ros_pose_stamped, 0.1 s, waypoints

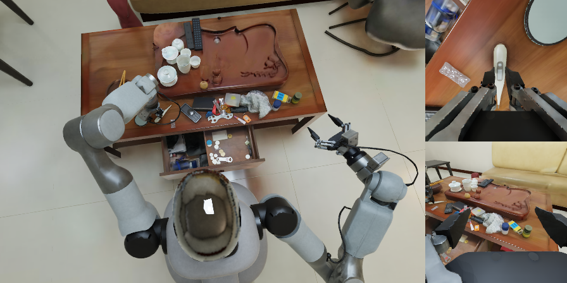R 297 -443 608, 89 38 -25, 40 -92 2, 92. L 525 197 306, -1 0 -100, 74 67 -1, 15. Camera 71 -14 1398, 25 -4 -97, -14 -99 0
right_pose: {position: {x: 0.2972, y: -0.4434, z: 0.6080}, orientation: {x: -0.772, y: -0.168, z: -0.603, w: 0.116}}
right_gripper: {position: 0.0922}
left_pose: {position: {x: 0.5247, y: 0.1972, z: 0.3058}, orientation: {x: -0.403, y: -0.915, z: 0.002, w: 0.003}}
left_gripper: {position: 0.0150}

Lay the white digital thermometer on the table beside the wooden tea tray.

left_pose: {position: {x: 0.5250, y: 0.1969, z: 0.3045}, orientation: {x: -0.400, y: -0.917, z: 0.004, w: 0.000}}
left_gripper: {position: 0.0279}
